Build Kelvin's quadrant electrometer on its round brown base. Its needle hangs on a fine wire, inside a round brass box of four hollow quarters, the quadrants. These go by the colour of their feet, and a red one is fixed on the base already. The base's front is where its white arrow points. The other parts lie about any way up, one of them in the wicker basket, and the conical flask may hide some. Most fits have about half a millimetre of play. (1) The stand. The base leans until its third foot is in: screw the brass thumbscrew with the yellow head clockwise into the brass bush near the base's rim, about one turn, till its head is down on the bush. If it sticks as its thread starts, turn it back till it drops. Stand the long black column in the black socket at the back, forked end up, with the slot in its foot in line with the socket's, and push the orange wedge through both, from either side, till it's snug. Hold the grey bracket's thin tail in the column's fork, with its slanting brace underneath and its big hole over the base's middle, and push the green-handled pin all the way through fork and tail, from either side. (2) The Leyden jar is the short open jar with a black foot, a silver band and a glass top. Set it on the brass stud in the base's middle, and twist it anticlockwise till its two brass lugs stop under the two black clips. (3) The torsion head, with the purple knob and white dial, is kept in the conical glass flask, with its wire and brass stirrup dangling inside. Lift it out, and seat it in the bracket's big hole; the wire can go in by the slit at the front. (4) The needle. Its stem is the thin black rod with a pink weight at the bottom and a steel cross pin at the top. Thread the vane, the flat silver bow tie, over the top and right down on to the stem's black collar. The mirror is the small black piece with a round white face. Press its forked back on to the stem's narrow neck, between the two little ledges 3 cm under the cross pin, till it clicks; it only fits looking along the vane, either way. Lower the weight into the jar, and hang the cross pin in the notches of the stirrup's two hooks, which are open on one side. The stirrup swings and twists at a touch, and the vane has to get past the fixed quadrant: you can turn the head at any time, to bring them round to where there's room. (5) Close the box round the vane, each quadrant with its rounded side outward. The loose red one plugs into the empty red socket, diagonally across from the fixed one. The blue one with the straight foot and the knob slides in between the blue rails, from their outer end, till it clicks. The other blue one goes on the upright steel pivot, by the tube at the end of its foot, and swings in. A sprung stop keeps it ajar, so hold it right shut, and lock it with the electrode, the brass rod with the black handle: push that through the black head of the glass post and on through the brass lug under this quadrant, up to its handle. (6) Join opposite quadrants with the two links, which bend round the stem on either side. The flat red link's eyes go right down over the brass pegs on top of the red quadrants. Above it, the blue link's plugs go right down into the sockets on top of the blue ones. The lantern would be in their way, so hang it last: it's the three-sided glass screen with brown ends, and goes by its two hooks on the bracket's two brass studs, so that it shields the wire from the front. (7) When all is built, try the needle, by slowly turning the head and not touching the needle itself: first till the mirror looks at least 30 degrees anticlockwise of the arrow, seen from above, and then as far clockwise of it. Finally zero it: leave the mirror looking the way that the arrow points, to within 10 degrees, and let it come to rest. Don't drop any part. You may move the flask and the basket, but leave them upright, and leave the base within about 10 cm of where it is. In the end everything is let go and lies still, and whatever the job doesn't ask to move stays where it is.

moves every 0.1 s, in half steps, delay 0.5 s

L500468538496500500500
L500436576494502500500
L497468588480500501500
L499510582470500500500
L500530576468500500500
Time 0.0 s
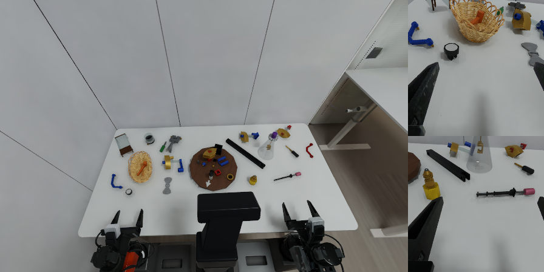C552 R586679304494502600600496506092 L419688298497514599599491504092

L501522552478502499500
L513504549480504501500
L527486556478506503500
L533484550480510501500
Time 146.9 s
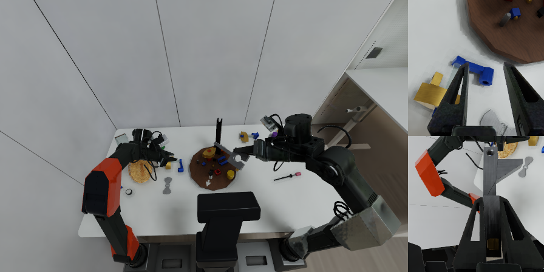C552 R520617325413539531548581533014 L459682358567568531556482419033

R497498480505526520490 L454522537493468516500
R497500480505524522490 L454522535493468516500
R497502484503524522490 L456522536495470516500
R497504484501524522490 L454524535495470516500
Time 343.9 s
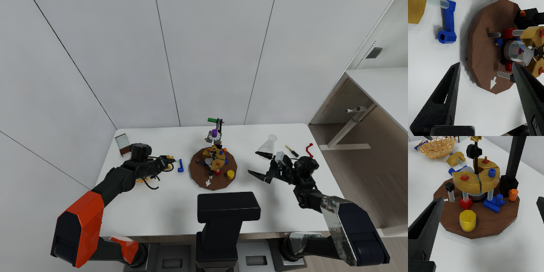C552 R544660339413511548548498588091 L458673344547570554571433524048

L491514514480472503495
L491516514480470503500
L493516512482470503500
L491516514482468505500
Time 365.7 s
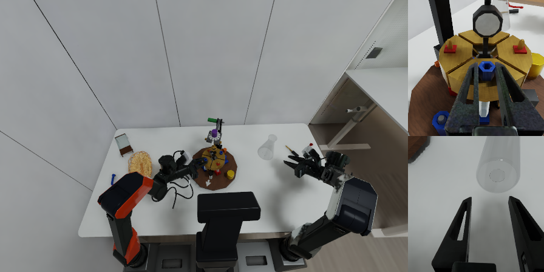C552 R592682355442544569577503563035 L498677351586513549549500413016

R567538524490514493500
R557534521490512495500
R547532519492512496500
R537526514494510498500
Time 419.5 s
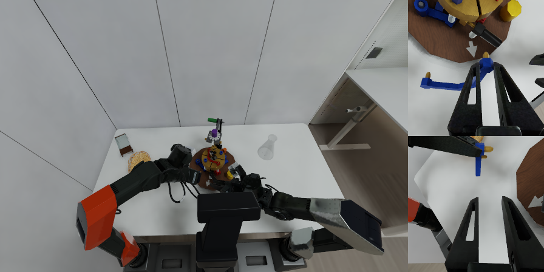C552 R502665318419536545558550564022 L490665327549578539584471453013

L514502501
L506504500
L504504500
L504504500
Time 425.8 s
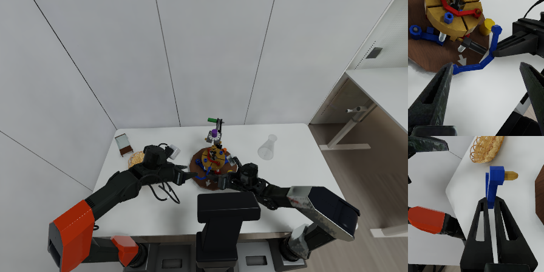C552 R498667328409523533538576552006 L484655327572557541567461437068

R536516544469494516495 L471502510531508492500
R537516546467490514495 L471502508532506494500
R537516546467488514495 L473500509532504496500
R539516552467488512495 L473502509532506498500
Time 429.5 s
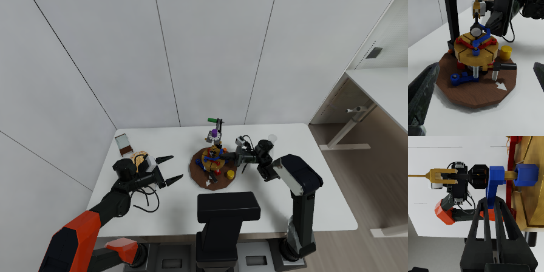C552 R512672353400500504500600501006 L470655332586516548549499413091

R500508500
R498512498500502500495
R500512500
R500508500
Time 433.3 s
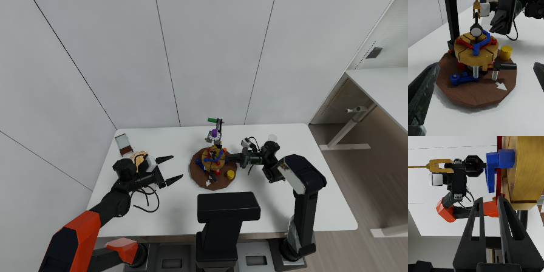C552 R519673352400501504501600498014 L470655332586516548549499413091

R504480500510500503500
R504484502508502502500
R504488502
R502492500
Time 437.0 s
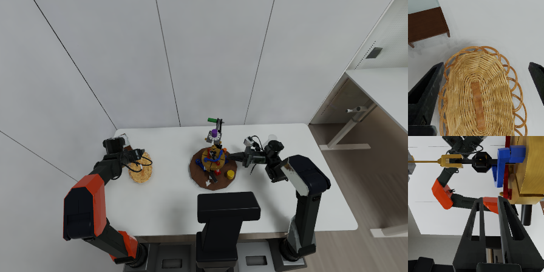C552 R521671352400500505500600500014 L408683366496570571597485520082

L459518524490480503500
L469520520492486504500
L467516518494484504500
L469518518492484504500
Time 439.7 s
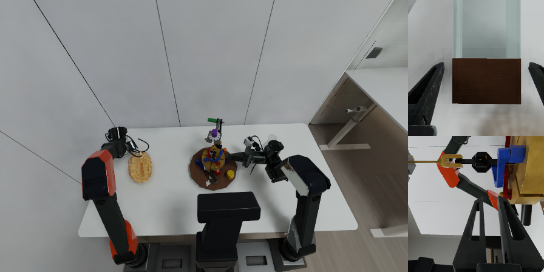C552 R521671352400500505500600500014 L385700381467579552585500553082

L496510508
L498504504
hold
L500498502500500500460
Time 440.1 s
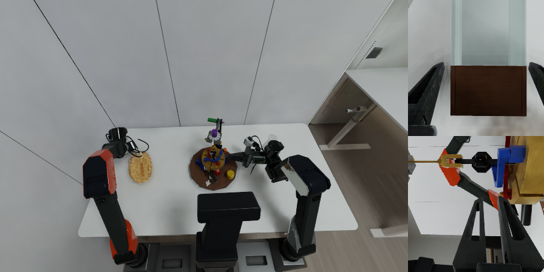C552 R521671352400500505500600500014 L384703382467579552585500553082

L502498502500500500460
L502500500500500500460
L502500500500500498460
L500500500500500498460
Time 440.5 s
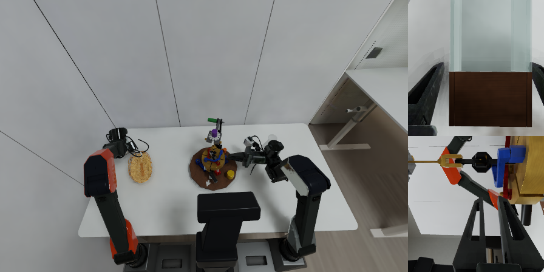C552 R521671352400500505500600500014 L383705383467579551585500553082

L500500500500502500460
hold
hold
hold
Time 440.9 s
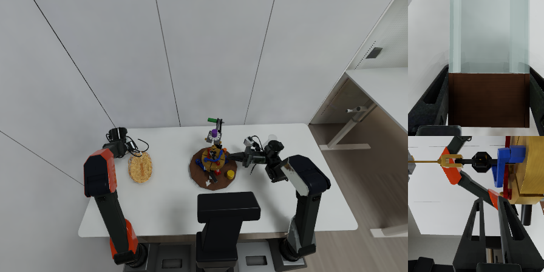C552 R521671352400500505500600500014 L383704383467579552585500553061

hold
L500484500
L500468500
L500458500
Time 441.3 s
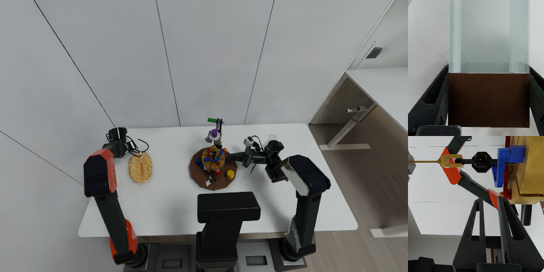C552 R521671352400500505500600500014 L383704383468579552585500553061

L498448504
L498458506
L498474506
L498488502
L498490502
L498490502
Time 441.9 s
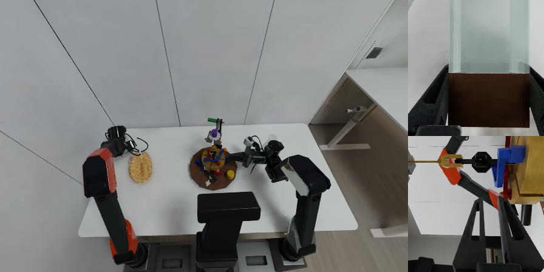C552 R521671352400500505500600500014 L384701382469581550585501552061

L498490502
L498490504
L500494504
L500496502
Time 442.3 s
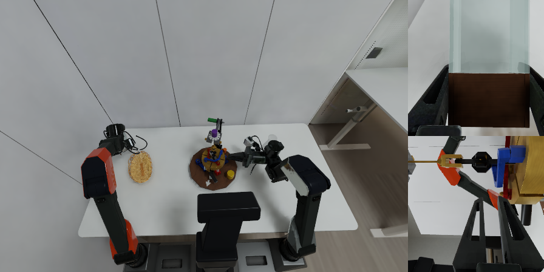C552 R521671352400500505500600500014 L383698383469580551585500552061

hold
hold
hold
hold
R495492488508502496511 L511476485
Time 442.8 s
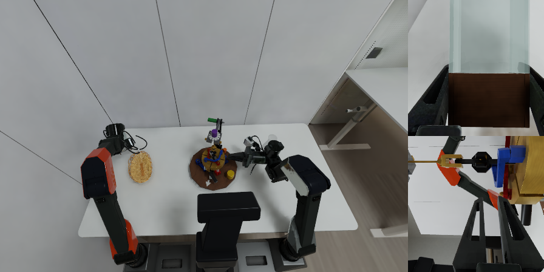C552 R521671352400500505500600500014 L383697383469580551585500552061

R489486477518506493511 L522454471
R484476465523508491507 L526436461
R488474471516502495500 L519456477
R488472469516500495512 L521460475
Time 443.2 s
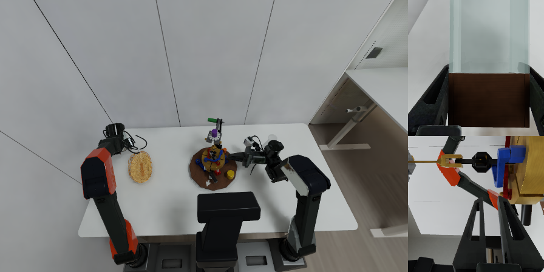C552 R521671352400500505500600500014 L383697383468579552585500552061

R488476471521502491512 L528458468
R484474465523502489506 L536446460
R484468459527502485510 L538450468500512504490
R482464455531500480510 L540464470496524508490
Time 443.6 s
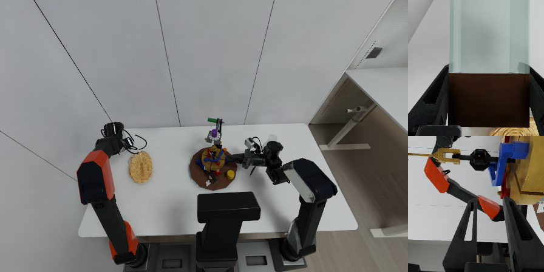C552 R520670349401504510505600508024 L386689378468579552585500552061

R481458451531498480513 L537480476491532510490
R481454451531496480509 L535488476491534510490
R483458453531494480512 L535492480493534510490
R482460457531492480508 L537494480493534512490
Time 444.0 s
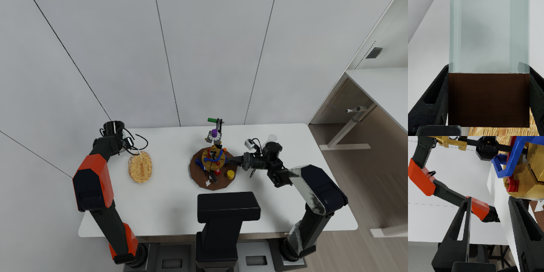C552 R518669345402511513514597520037 L392681372468580552586501551061

R484464459531490478506 L539494484495534512490
R484466459529490478500 L543494484495536512490
R484468461527490477500 L543494482495536512490
R484470461527488477500 L543494482495534512490
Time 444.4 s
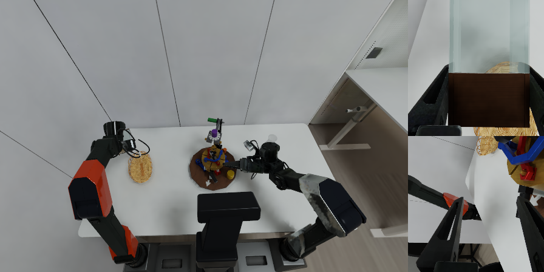C552 R516665338405525517530588537053 L398676368474580555595509531061

R484472463525484477500 L541496482495534512490
R484474463525484477500 L541496480495536512490
R484478467523484477500 L541498478495534512490
R484480467523482477500 L541498478495534512490
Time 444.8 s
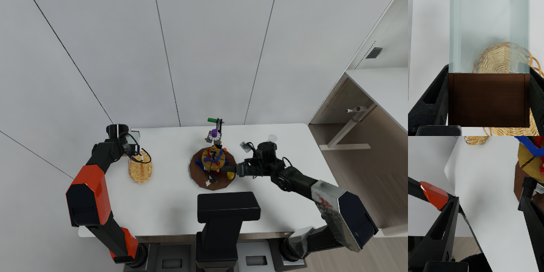C552 R513661332410539520543572554060 L406675364481580557598519505061

R484482469523482477500 L543498480495536512490
R482484469521482477500 L543496480497536512490
R485490479513488487500 L541496480497536512490
R489496489504494496500 L541496480497534512490
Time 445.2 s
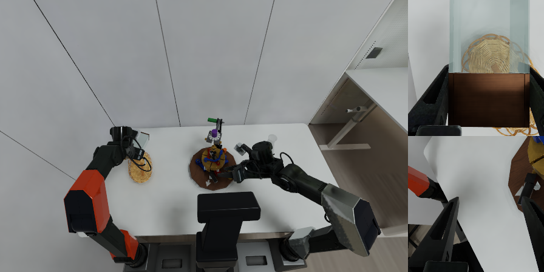C552 R511658326416551520549554569060 L414674361488580559594528481061

R496502496 L541498480499534512490
R498502498 L543498478499536512490
L543496480499536512490
L543496480499536512490
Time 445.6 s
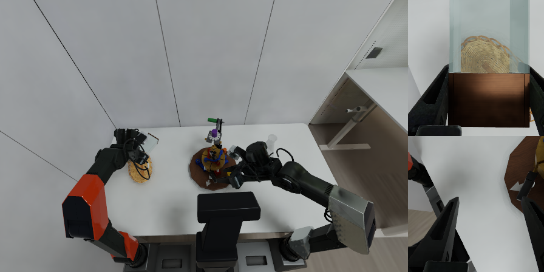C552 R509654321423560521549535580060 L422672358496580560583536457061

L539498482499532512490
L533498484501526510490
L527500485500522508490
L515500491500512504490
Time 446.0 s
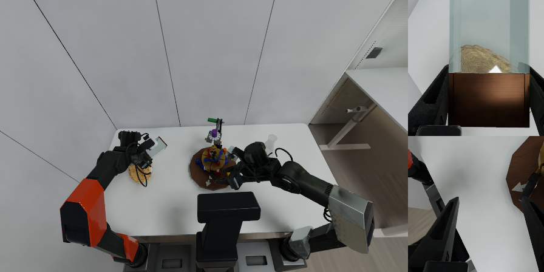C552 R509654320423561520548534581060 L430671355503580560566544438061

L512500493500510502490
L514500493500512504490
L517500491500514504490
L517500491500514504490
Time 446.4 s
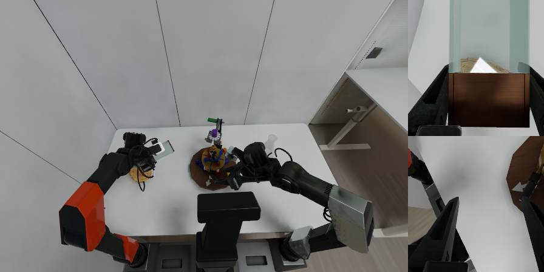C552 R508655320423561520548534581060 L436670352509580560549549428061

L517500491500514504490
L514502493498510504490
L508502494
L504502498
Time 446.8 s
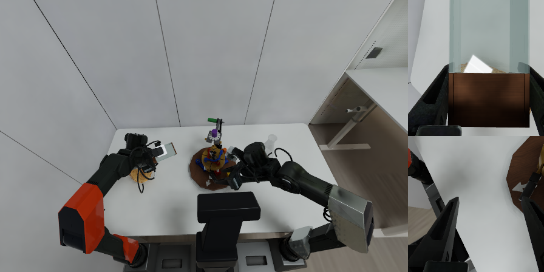C552 R508654320423561520548533581060 L439670351512580560541551424061

L502502498
hold
hold
hold
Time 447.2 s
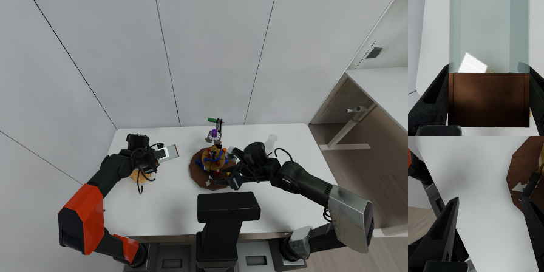C552 R508654320423561520548533581060 L442670349515580559532552421061

hold
L516500495502516504490
L531496488503530510490
L541494484505534512490
L541492482505534512490
L541490482505536510490
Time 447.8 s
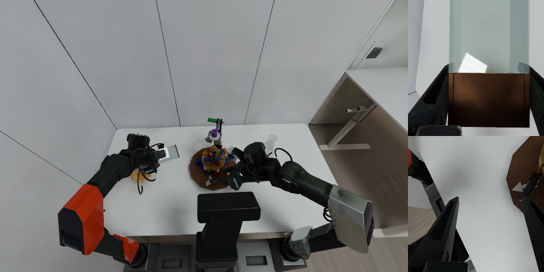C552 R508654320423561520548533581060 L442670349515580558532552421061

L541490480507536510490
L539490480507534510490
L539490480507534510490
L541492482507536510490
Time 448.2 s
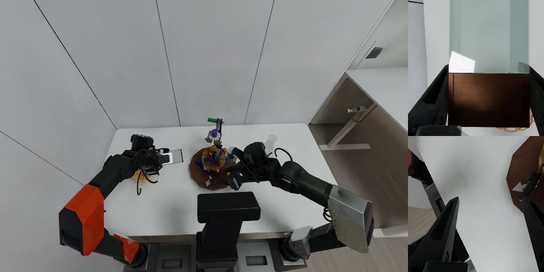C552 R508654320423561520548533581060 L448670347520580557512556418061

L541492482507536510490
L541494482507534510490
L541494482507534510490
L541496482507536510490
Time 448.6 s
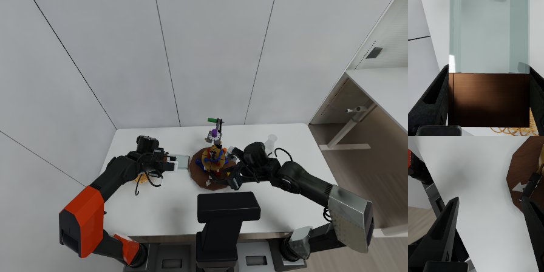C552 R508654320423561520548533581060 L456668343527579554486559421061

L541496482509536511490
L541496482509534511490
L543494482510534509490
L541494482510536509490
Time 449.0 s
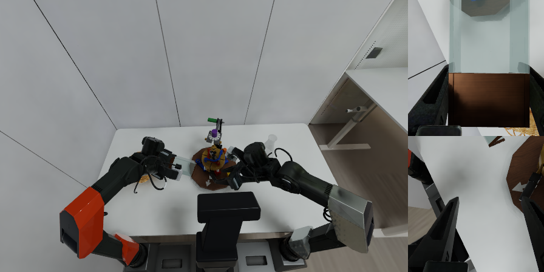C552 R508654320423561520548533581060 L463666340534579552462562431061

L541496482510536509490
L541496482510534509490
L541496482510534509490
L541496480510536509490
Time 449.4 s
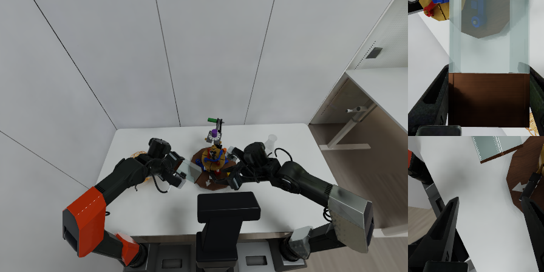C552 R508654320423561520548533581060 L471665336540578548441562448061

L541496482512534509490
L541496482512534509490
L541496482512534509490
L527498489506520504490
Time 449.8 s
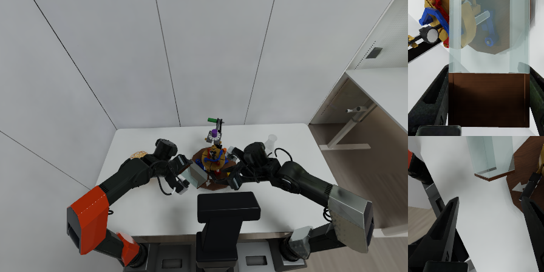C552 R508654320423561520548533581060 L479664333546577543427561470061

L523498489506518502490
L523498487508522504490
L527496487508522502490
L516498493504512502490
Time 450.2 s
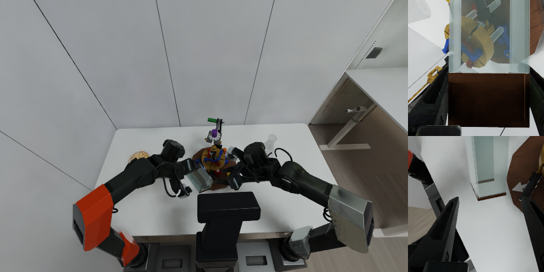C552 R508654320423561520548533581060 L486663330551577539419558491061

L512500495502510502490
L514500495504512502490
L516500495504512502490
L516500495504512502490
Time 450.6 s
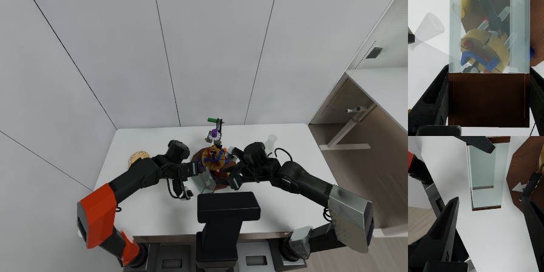C552 R508654320423561520548533581060 L491662327554577534417554510061

L514500493504512502490
L512502493502510502490
L506502496
hold
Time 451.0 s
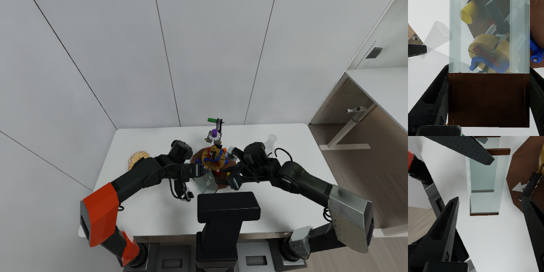C552 R508654320423561520548533581060 L494662326556576532417553519061

hold
hold
hold
R484512501496500500500
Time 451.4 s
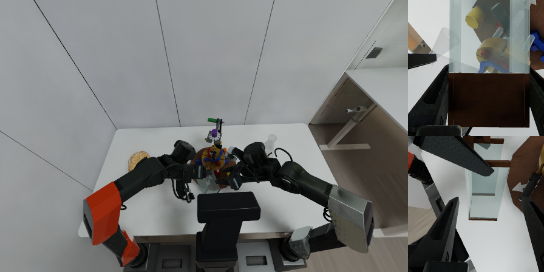C552 R508654320423561520548533581060 L497662325557576530418551526061

R472522502494502502500
R476524503
R480526503
R480522503
R480522503494502500500
R486518501494502500500
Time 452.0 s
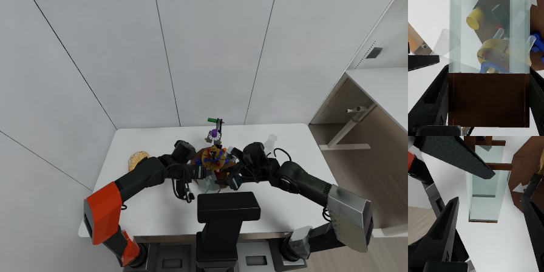C552 R507655320423560520547534581060 L497662325557577530418551526061

R488516501
R488514501
R490512501
R490512501
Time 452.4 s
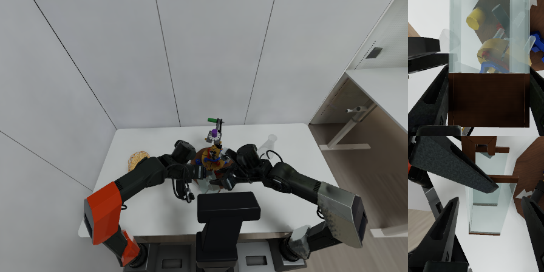C552 R503658321423560519547535581060 L497662325557577530418551526061

R490514503
R492514502
R496510502
R498506500
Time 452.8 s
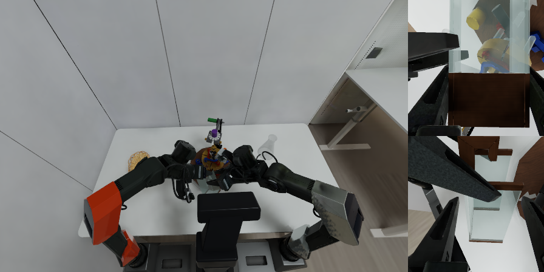C552 R500660321423560519547535581060 L497662325557577530418551526061

R500504500498502500460
R500502500498502500460
R500502500498502500460
R500502502498502500460
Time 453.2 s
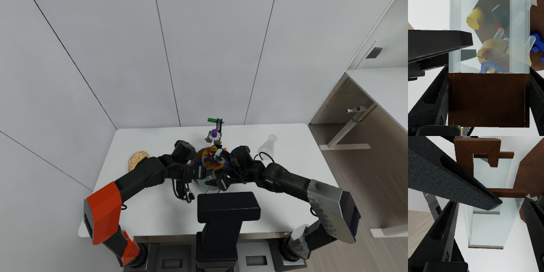C552 R499662322423560519547535581060 L497662325557577530418551526061

R502502502498502500460
hold
hold
hold
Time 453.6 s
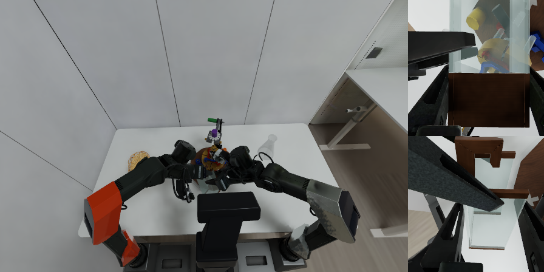C552 R498662321423560519547536581047 L497662325557577530418551526061

hold
hold
L502500500502500498514
L502500500502500498513
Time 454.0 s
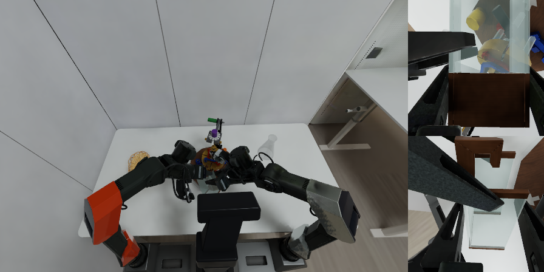C552 R498662321423561519548536580047 L497662325557577529418551526061

L490486497502500498511
R498494500 L476478491
R498492500 L465458484
R498492500 L459446480
R498494500 L473462486
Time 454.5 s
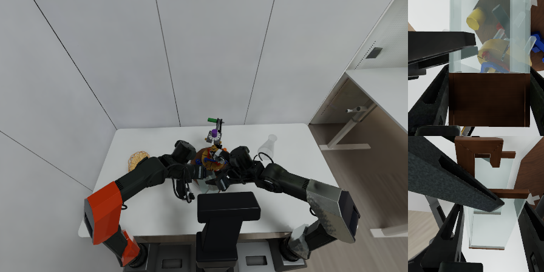C552 R499663321423561518548537579047 L497662325558576530418551527066

R498494500 L488486495
R500496500 L498504500
L498506500
L498506500
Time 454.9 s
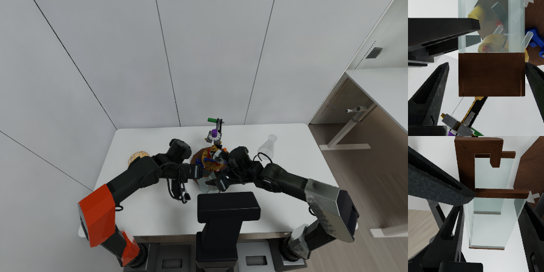C552 R499664321424562518549537579047 L493657323557576530418551527072

L498506498
L498506500
L500504500
hold
